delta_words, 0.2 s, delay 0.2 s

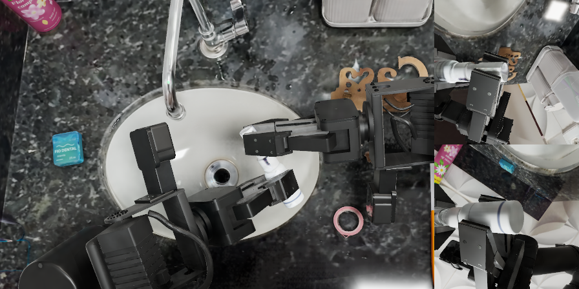R -64 682 159, -100 -3 -9, 7 -83 -56, 19. L -41 714 108, 69 56 45, 66 -74 -9, 27. Camera 859, -16 96 22, 99 16 0

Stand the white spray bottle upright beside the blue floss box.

R right 3 down 1 near 4 tipaway 0 close 10 L right 0 tipaway 0 close 11
